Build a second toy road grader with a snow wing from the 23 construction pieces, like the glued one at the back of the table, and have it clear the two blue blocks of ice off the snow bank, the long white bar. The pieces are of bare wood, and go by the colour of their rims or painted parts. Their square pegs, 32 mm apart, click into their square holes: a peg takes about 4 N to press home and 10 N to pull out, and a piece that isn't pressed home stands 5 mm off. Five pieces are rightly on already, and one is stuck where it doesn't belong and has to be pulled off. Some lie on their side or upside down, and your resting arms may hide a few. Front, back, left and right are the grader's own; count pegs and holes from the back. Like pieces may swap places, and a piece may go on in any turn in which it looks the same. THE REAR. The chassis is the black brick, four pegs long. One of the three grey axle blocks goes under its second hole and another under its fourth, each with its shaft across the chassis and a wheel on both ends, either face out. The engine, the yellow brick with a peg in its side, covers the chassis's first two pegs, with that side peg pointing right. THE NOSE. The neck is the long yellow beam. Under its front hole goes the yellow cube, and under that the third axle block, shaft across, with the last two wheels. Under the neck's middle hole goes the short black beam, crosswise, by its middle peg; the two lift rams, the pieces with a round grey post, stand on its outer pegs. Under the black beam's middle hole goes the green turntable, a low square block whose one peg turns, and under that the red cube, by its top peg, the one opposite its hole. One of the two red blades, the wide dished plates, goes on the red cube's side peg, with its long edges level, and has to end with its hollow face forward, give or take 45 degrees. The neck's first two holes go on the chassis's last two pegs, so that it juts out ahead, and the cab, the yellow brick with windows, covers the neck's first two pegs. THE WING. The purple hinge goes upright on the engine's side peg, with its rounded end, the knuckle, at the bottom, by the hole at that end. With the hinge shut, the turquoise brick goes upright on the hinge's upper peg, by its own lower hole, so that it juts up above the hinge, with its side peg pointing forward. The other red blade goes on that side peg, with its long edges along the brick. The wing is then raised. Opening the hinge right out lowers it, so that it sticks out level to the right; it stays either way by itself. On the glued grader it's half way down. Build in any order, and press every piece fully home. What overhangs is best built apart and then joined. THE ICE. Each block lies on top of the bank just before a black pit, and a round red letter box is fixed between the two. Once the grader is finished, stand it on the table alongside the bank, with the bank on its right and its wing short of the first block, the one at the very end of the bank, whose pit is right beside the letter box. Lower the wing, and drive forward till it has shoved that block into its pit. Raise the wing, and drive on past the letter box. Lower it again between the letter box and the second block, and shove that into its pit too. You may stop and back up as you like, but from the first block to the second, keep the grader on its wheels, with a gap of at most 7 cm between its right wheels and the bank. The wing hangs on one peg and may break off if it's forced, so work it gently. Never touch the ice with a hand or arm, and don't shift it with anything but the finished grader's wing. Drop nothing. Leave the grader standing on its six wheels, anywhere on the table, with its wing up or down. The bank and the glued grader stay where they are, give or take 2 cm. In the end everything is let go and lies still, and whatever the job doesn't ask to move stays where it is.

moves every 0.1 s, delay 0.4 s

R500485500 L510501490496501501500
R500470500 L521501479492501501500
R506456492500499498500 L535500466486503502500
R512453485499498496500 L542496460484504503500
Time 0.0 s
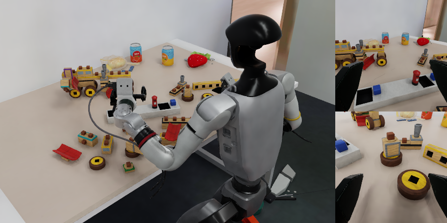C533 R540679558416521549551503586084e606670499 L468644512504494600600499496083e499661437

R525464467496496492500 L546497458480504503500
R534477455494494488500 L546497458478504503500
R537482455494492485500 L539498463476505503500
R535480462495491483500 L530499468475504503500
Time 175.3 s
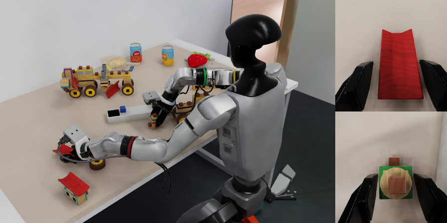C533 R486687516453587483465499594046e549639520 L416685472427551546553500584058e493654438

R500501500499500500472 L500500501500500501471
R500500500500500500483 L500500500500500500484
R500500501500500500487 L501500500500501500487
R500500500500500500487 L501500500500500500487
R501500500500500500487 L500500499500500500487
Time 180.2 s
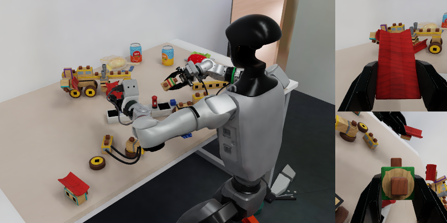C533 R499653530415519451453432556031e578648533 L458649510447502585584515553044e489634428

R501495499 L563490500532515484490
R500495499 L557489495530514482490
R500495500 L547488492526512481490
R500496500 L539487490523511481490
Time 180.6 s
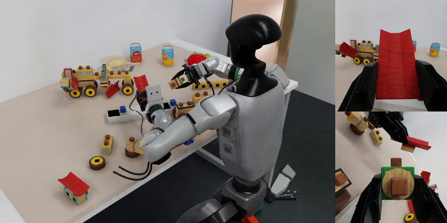C533 R505653531417521448454422541031e581647534 L481649517462477590593493537044e492649432

R500497500 L525491497515507488490
R499497500 L515495505509504494490
R499498500 L508497506504502499490
L506496502504502499490
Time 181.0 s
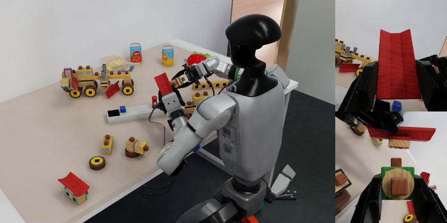C533 R505652531418521447454421541031e581647534 L499648517466458584591462517044e501663437

L505495499503502499490
L505494498504502499490
L505494498503502499490
L504494498503501499490
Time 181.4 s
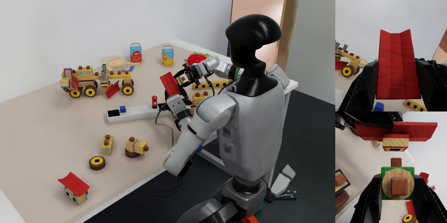C533 R505652531417520447455421541031e581647534 L504647518466454582588455511044e505667440

L504495499503501499490
L502496499
L502497499
hold
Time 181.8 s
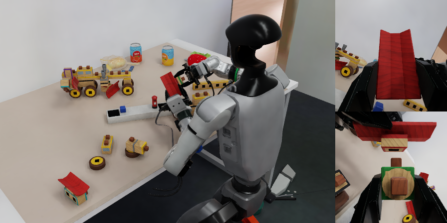C533 R505652531417520447455421541031e581647534 L504647518467453582589455510044e505667440

hold
hold
hold
L501501502
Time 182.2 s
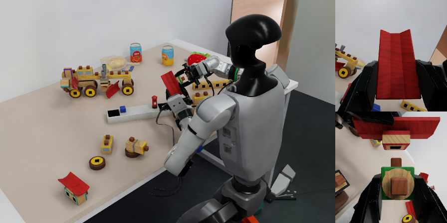C533 R504652531417520447455421541031e581647534 L505646518467451581588454508044e506667440

L502501505499501501490
L502502506
L501503506
L499504505
L499504505
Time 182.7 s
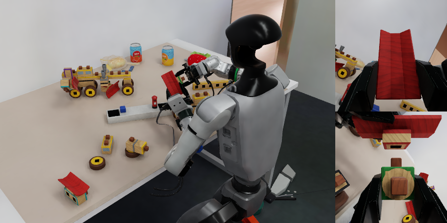C533 R504652531417520447455421541031e581647534 L505646518467451581588454508044e506667441

L499503504
L499503502
L498502501
L498502501
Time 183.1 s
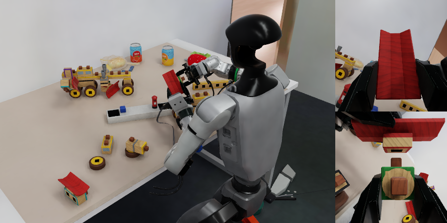C533 R504652531417520447455421541031e581647534 L506646520469451581589455507044e506668442

L498502501
L499502501
hold
hold
hold
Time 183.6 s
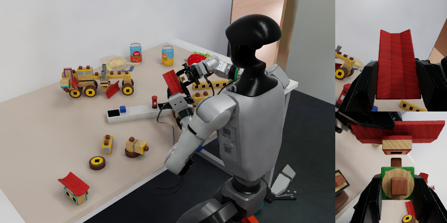C533 R504652531417520447455421541031e581647534 L506646520469451581589455507044e506668442

hold
L499501502
L499501503499499499490
L499501503
L499501502
hold
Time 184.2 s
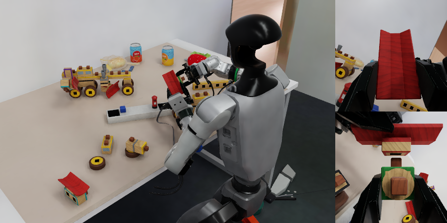C533 R504652531417520447455421541031e581647534 L506647520468451581589455508044e506668442

L500500501
L500500502
L500500502
L500501502
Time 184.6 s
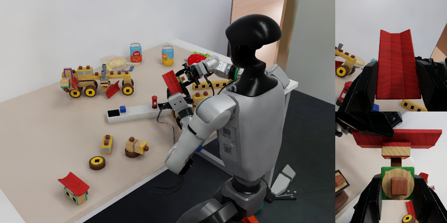C533 R504652531417520447455421541031e581647534 L505647521468453582589454509044e506668443

L500501503
L501501502
hold
hold
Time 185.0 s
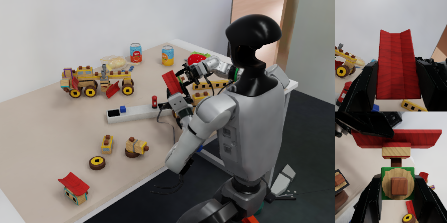C533 R504652531417520448455421542031e581647534 L505647522467452582588454509044e506668444

hold
R499497497500498501490 L501503503499501500490
R498494493500497503490 L502507505498500500490
R498492492500497504490 L503509507497500500490
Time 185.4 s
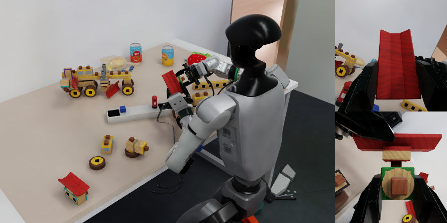C533 R504652531417520447455421541031e581647534 L505648522467452582588454509044e507668444

R498490489500496505490 L504512509495501501490
R498490489500495505490 L503511508493501502490
R498489488500495506490 L504512507491500502490
R499490489500495505490 L504512507492502500490
R499490489500495505490 L503512506493504499490
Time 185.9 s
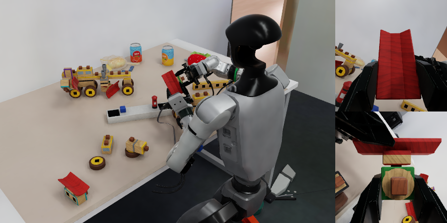C533 R504651530418520447455421541031e580647534 L505648523466452581588453509044e507669445

R499490489500496505490 L503513506496503499490
R499490489501495505490 L504513505499501500490
R499490488501495505490 L504512505497498502490
R499490488500495506490 L504511505494496503490
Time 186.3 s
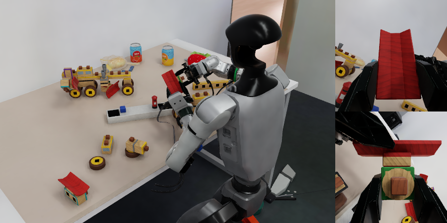C533 R504651530418519447455421541031e580647534 L505648524467452581588454509044e507668445

R498489488500495506490 L504511505492498503490
R498490488500495506490 L503511506492502501490
R499495495500498503490 L502506503495502501490
R501501502500501500490 L501501501498501500490
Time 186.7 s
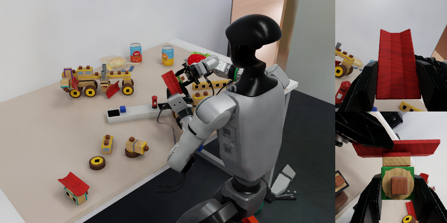C533 R504651530418520447455421541031e581647534 L505648524466450580588452507044e508669446

R502504505500502499490 L501499500500500500490
R501505506500503498490 L501497499
R501505505500502498490 L500497499
R501505504
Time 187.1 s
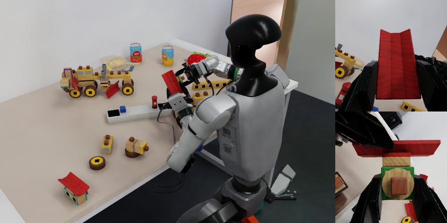C533 R504651530418519447455420541031e580647534 L505648523467451580588454508044e507669446

R501505504
R501504504
R501504504
R500504503
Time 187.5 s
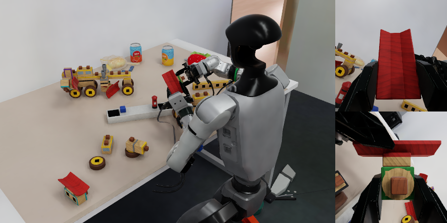C533 R504651530417519447455420541031e581647534 L505648524467452581588454509044e507669446

R500504503
R500504503
R500504503
R500503502
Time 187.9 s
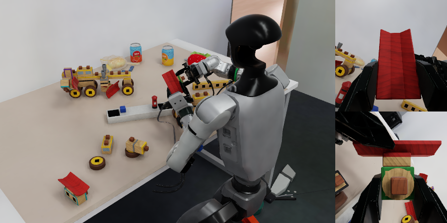C533 R504651531417519447455420541031e581647534 L505648524467452581588454509044e507669446

R500502502
R500502501
R500502501
R500502501
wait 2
R500499499 L500500500501500500516
R500498498500499501490 L501501500500500501516
R500498496 L502503502499501501511
R500493491500496504490 L502507504496501501500
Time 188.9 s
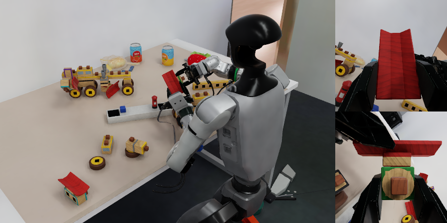C533 R504651531417520447455420541031e581647534 L505648524467453582588454509044e507669445

R500493492500496503490 L501508504496500501500
R500493492500496503490 L500508504496500501500
R500493492500496503490 L500508504496500501500
R499492494500497504490 L501507504496500500500
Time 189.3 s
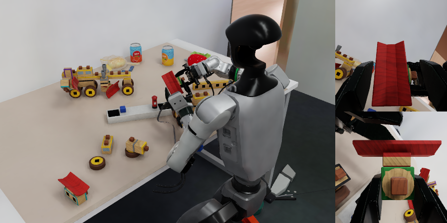C533 R504653533416522450454422543031e581647534 L505646523467450580588453507058e507669445

R499494495500498503490 L500505503
R499496497 L500503502
R500497499
hold
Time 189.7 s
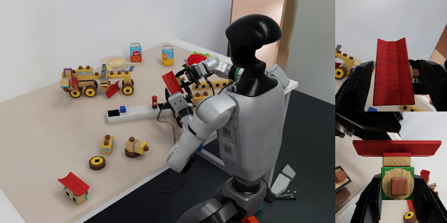C533 R505653532417521448454421542031e581647534 L506647523467451581588454508058e507669445

hold
hold
hold
hold
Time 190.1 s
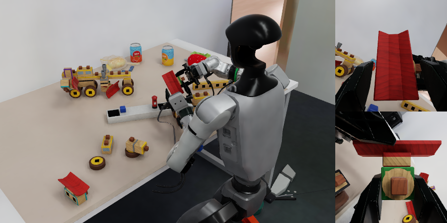C533 R504652531417520447455421541031e581647534 L506648524467452582589454509058e508669445

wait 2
R501506512497504494490 L505507488
R501511524494508489490 L510515476
R504520540491514481490 L508507473498499504500
R507526548488518476490 L504493477498499508500
R513531550487520472490 L492473492494498513500
R517533549485521470490 L483460503491496516500
R524534543486521470490 L481458508491495515500
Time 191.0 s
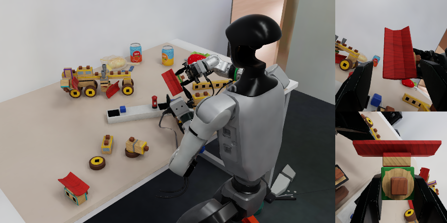C533 R504653535416523451453425546031e580646534 L507653519466455582588453511058e508669442

R529533537486521471490 L482465508491495511500
R537534529486521471490 L486475505493496508500
R541532524485521471490 L489481504495497506500
R544530517486519473490 L493490502497498503500
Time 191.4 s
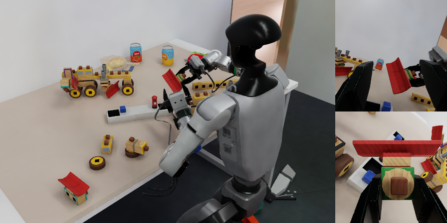C533 R508661552416543466446449567031e580642536 L504643517471456585594470517058e501663437

R544530512487517475490 L495495500
R539525508489514479490 L497497499
R535522505491512481490 L498497499
R523521503494507488490 L498497499
